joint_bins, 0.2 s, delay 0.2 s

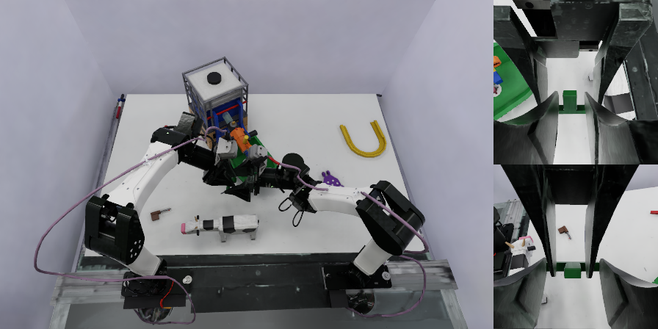R joints 43 96 44 50 -40 6, 248 80 195, 12 99 -3, 99 -12 -10, 59. L joints -22 90 77 -57 61 60, 247 72 213, -15 -88 -46, -99 11 11, 28. Camera -169 60 981, 52 -3 -86, -3 -100 2

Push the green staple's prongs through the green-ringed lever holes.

128 128 129 128 128 128 52 136 130 136 109 130 142 78
